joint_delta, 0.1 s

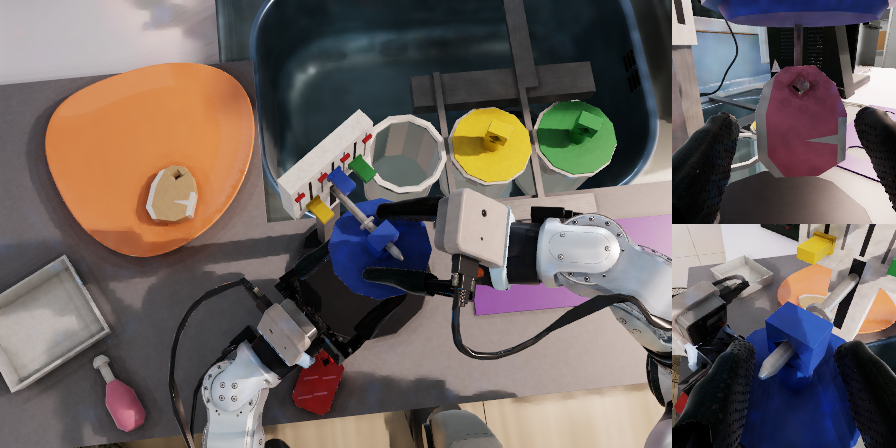R joints -42 -49 1 -29 59 66 30, 290 -38 195, 39 85 -36, 91 -42 1, 47. L joints -14 15 -16 1 -23 -6 -45, 288 -20 113, 42 -89 19, -90 -43 -2, 68. Camera 163 45 803, 25 -7 -97, -28 -96 0

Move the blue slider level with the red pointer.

R550436434480509480558501 L531526518483481491476501
